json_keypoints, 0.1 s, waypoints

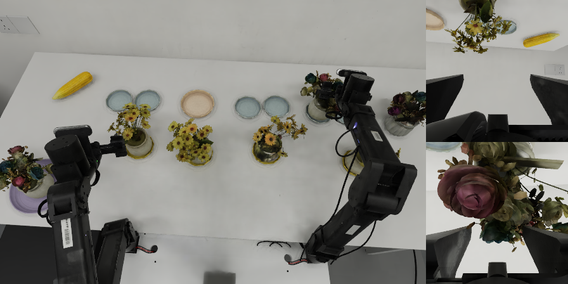R 530 -387 170, 84 -14 -52, 16 99 -2, 63. L 234 352 265, 83 16 -54, -19 98 0, 87. Camera -87 22 889, 46 2 -89, 5 -100 0
{"right": {"points": [429.2, -370.0, 232.8, 523.5, -428.0, 170.7, 536.5, -346.1, 169.4]}, "left": {"points": [134.4, 332.7, 328.9, 223.6, 404.6, 264.5, 244.2, 299.4, 264.7]}}

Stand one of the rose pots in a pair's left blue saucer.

{"right": {"points": [409.7, -366.7, 244.7, 503.5, -424.9, 181.5, 516.5, -341.8, 180.2]}, "left": {"points": [135.1, 332.2, 330.0, 223.2, 404.9, 264.5, 244.8, 299.0, 265.2]}}
